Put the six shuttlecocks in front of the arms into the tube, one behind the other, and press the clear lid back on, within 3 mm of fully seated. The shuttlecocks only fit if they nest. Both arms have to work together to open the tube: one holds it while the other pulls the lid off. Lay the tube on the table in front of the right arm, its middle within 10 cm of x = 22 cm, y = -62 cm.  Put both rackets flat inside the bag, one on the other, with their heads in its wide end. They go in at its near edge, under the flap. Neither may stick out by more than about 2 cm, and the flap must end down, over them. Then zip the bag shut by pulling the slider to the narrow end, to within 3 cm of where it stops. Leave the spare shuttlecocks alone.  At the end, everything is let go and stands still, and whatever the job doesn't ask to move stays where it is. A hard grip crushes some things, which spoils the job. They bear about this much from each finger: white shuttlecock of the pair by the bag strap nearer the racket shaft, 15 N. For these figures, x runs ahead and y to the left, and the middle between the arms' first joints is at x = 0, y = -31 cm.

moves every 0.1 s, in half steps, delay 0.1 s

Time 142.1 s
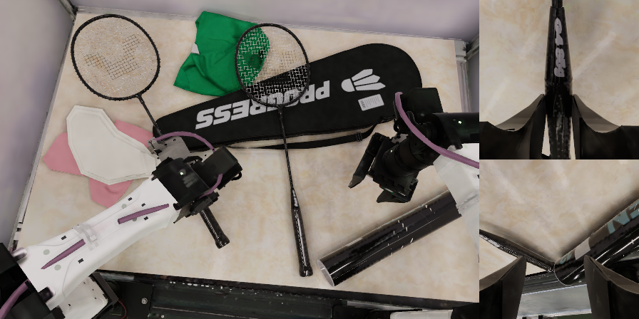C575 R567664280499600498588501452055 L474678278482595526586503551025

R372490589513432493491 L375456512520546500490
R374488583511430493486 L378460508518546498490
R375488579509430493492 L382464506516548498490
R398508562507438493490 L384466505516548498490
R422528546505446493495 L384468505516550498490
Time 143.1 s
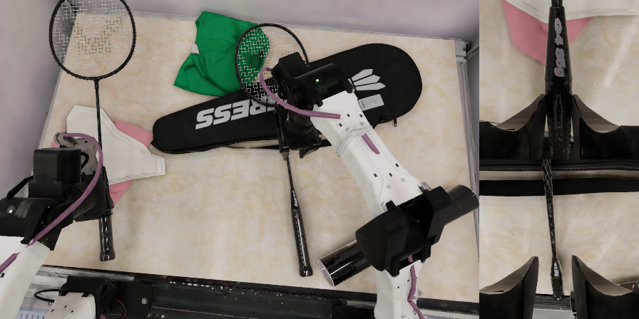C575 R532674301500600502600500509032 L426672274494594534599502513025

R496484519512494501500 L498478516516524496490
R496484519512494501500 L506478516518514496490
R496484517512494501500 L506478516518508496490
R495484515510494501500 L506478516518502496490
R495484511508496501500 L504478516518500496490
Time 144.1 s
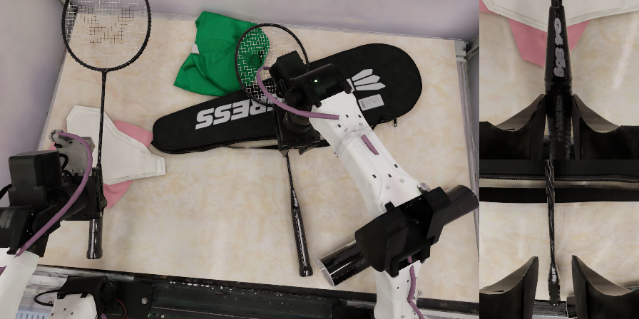C575 R532674303500600506599499512032 L425669275500591541600500500025

R500492500
hold
hold
hold
R502504500
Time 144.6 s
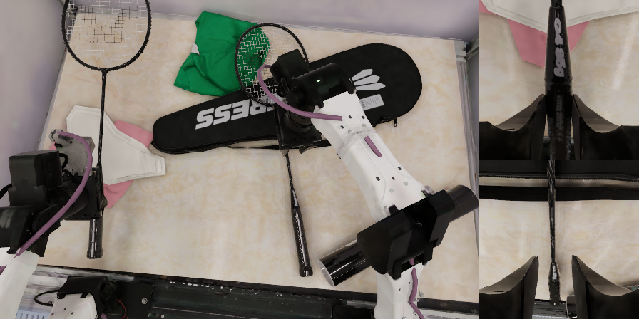C575 R531672304500600508599499512032 L425670276500591540600500500025

R502504500
R502504500
R502504500
R500504500
hold
R500504500
R496516496
R491530493
R491554493
R491570491
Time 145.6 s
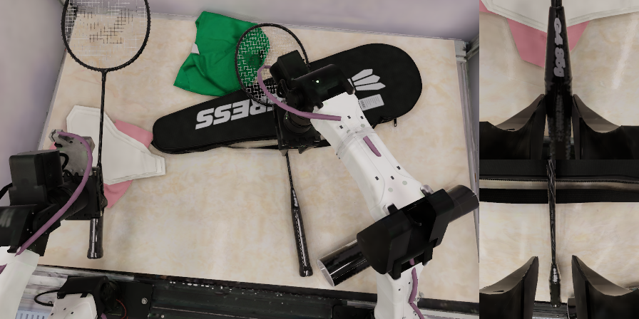C575 R531674303500600507599499511032 L425670276500592540600499501025

R490560497
R490546505504498504500
R491532509506498503500
R492526505
R494518501
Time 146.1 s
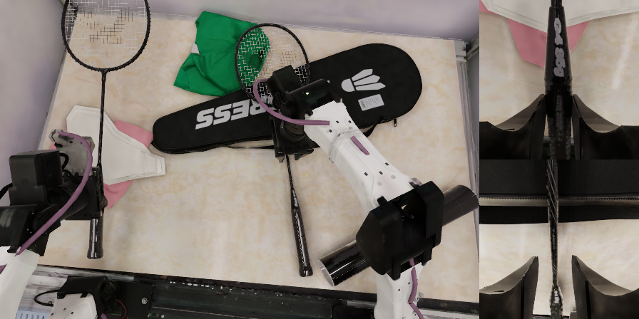C575 R531684303500600507599499511032 L425670276500592540600499501025

R496510498
R498506496
R497506494
R499506492498498500468
R499504492498498500468
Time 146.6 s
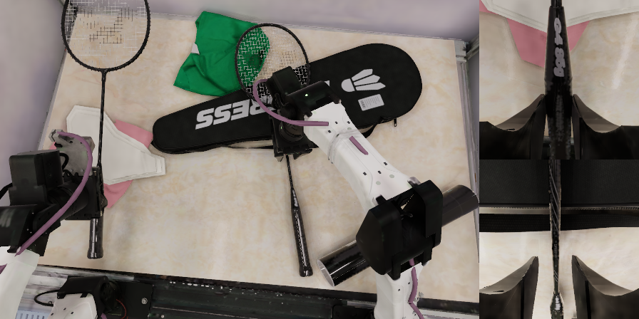C575 R530685303499600508599500511026 L425670276500592540600499501025

R499504492498498500479
R499502494498498500494
R497502494498498500494
R498502496498498500494
R498502496
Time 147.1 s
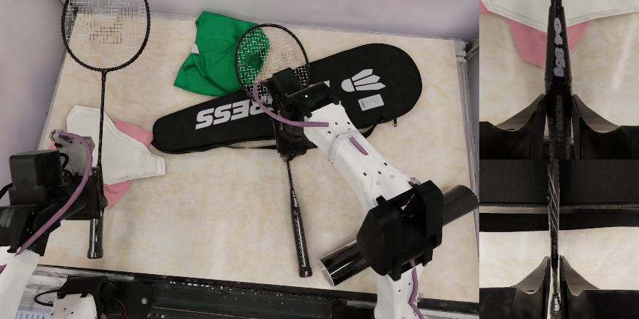C575 R530685303500600508599499511007 L425670276500592540600499501025

R498502496
R500502496
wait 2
R500482498500500500494
R500464498
R500438500502508500494
R498414502506514499494
R496414504506528499494
R498424502504540498494
R500442498502550496494
R501456494499556494494
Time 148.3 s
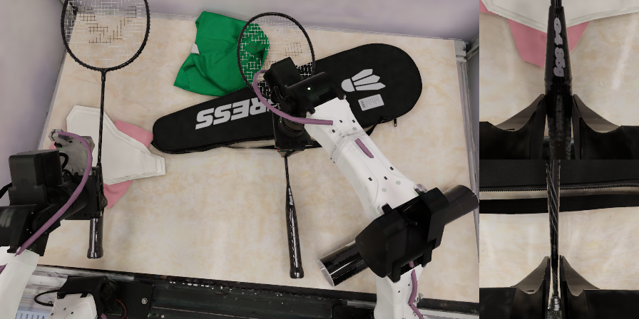C575 R528677304499600509600500506007 L425670276500592540600499501025

R501472488497560494494
R499478486497562494494
R496484480499562494494
R496484478499562494494
R495486468499564494494
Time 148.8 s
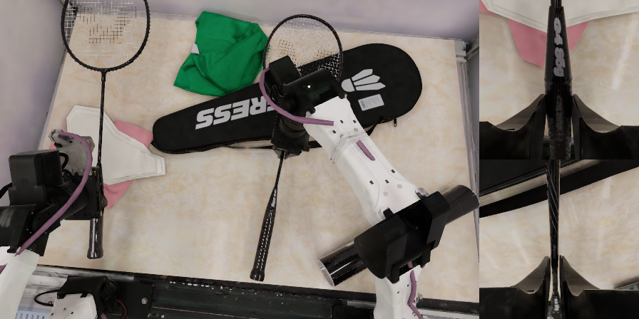C575 R526673301504600507596498473007 L425670276500592540600499501025

R494484462501564494494
R495484454501564494494
R492486455504564496494
R489492453504564498494
R487498451504564498494
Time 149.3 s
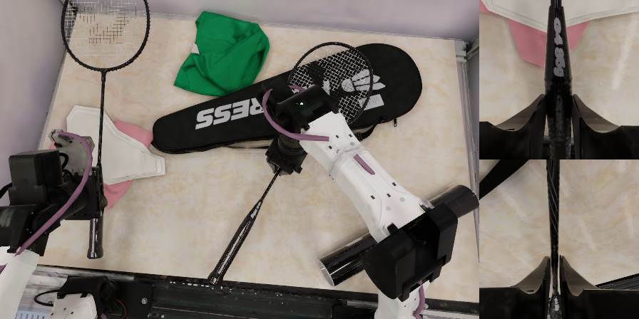C575 R524673290510600500583492444007 L425670276500592540600499501025

R485504445502566500494
R482508441502566502494
R479512434500566504494
R475514432499566506494
R472520442499560508494
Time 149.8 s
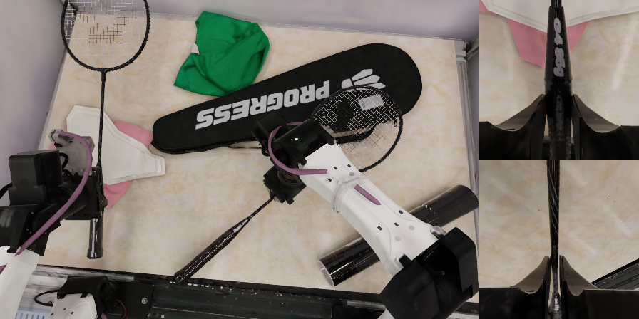C575 R522677275512599495561488421007 L425670276500592540600499501025

R473526452499554510494
R477532474499542510494
R481534492501532510494
R483520508503522508494
R485508514503514508494
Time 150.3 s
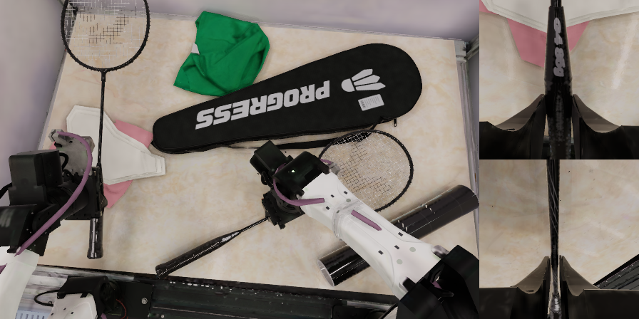C575 R520683265508599490542488410007 L425670276500592540600499501025

R489498513503510506494
R493496509500508504494
R496496504500508502494
R498496504500508502494
R498496504500506500494
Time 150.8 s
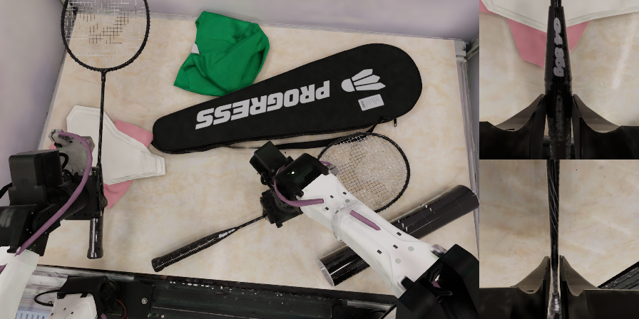C575 R519684266506599492539490408007 L425670276500592540600499501025

R498496504
R500498502
R500496502
R500496502
hold
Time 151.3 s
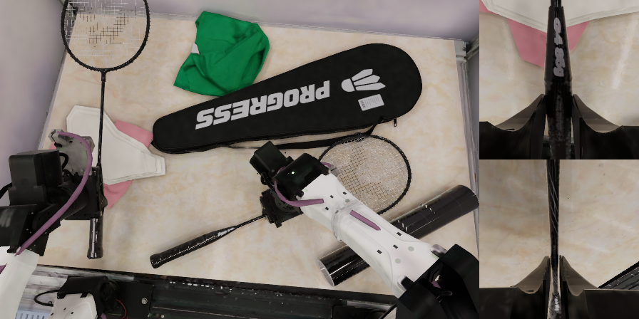C575 R519684266505600492537490408007 L425670276500592540600499501025

hold
hold
hold
hold
hold
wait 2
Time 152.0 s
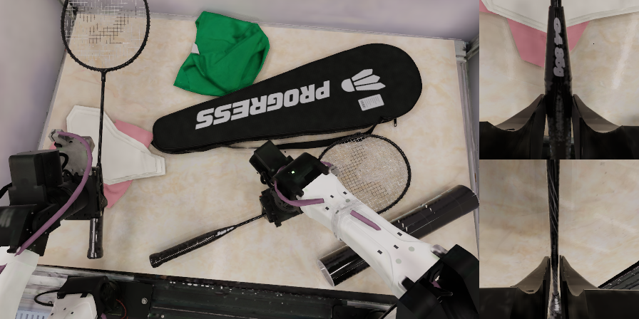C575 R518683267505600492537490407007 L425670276500592540600499501025

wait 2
R500512502502500502494
R500524502505500506494
R500534502509500507494
R500542500509500507494
R496530504509500507494
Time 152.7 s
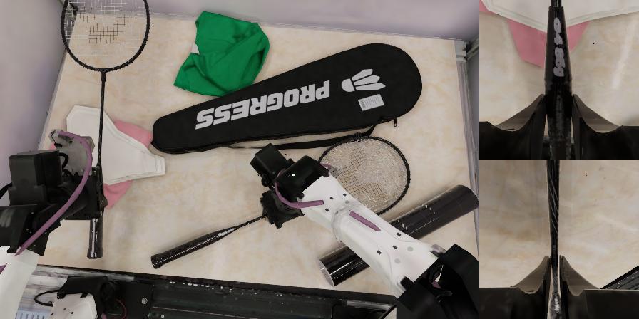C575 R519686266505600492537491407007 L425670276500592540600499501025

R493518511509500507494
R494508523507496505494
R497506530504494504494
R498506542504490502494
R497508551504486502494
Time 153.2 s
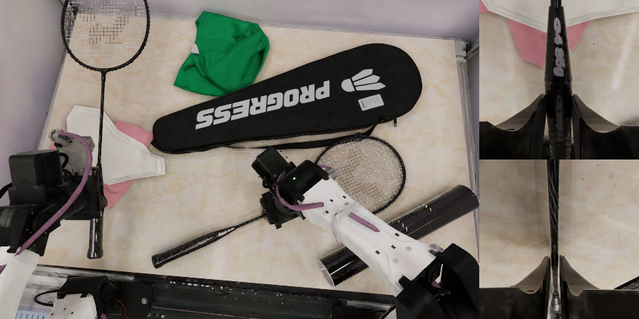C575 R518687268502600496538495408007 L425670276500592540600499501025

R503518550500484498494
R508524541496482496494
R510524541495482494494
R508520541496482496494
R508520541495480494494
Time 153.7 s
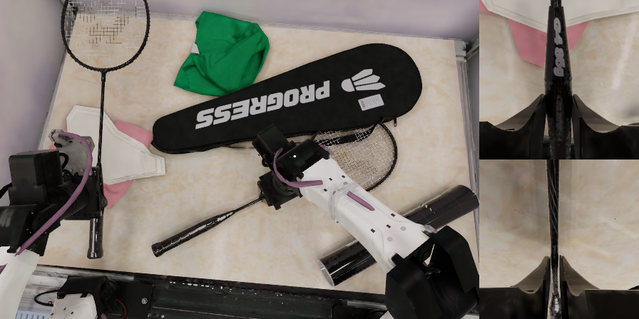C575 R517686278500600498544498410007 L425670276500592540600499501025

R508520541495480494494
R508522541495480494494
R510522539495480494494
R512522541497482494494
R512522541497482494494
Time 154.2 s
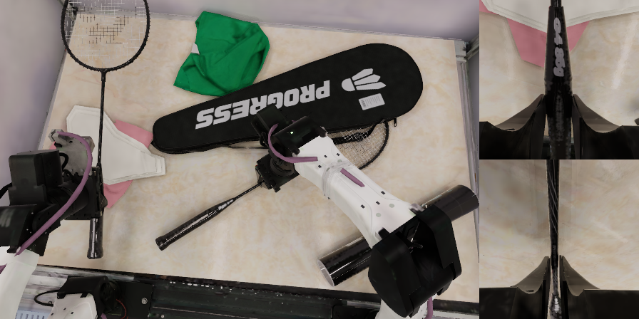C575 R516686287500600498552498415007 L425670276500592540600499501025

R520522540497484494494
R526524540497484494494
R534524537497486492494
R538524536497486492494
R540524536497486492494
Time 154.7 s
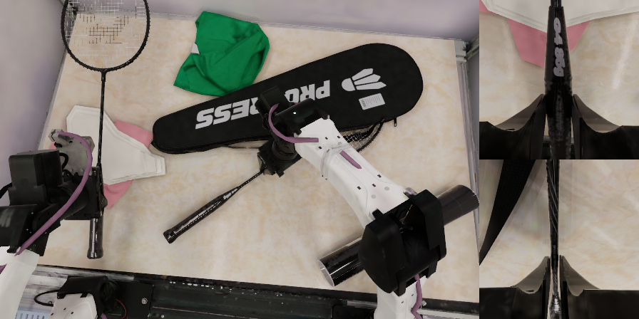C575 R518686295500600498558498418007 L425670276500592540600499501025

R542524536497486494494
R544524536497488494494
R544524536497488494494
R545524532497490494494
R547524526497490494494
